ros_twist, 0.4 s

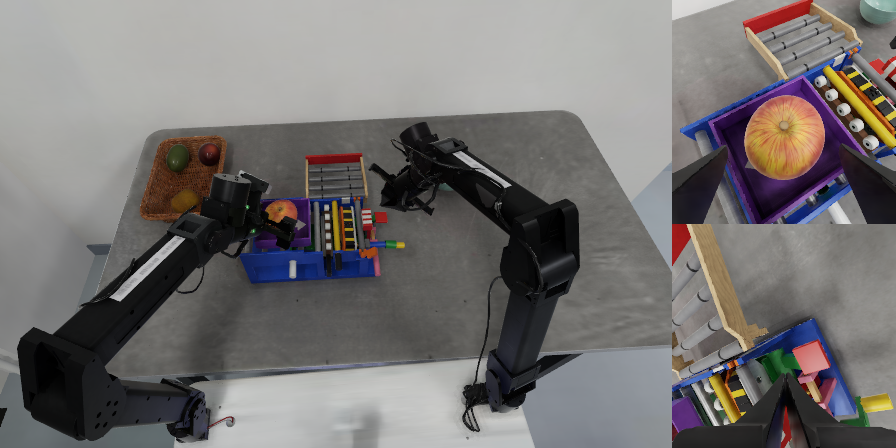R 412 -123 140, 27 41 -87, -45 -75 -49, 0. L 353 126 197, 60 -37 -71, -53 -85 0, 85. Camera -134 23 865, 57 -4 -82, -8 -100 -1

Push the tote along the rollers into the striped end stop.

right_twist: {linear: {x: 0.000, y: 0.000, z: 0.000}, angular: {x: 0.00, y: 0.00, z: 0.00}}
right_gripper: {position: 0.000}
left_twist: {linear: {x: 0.010, y: 0.023, z: 0.074}, angular: {x: 0.24, y: 0.10, z: -0.37}}
left_gripper: {position: 0.085}
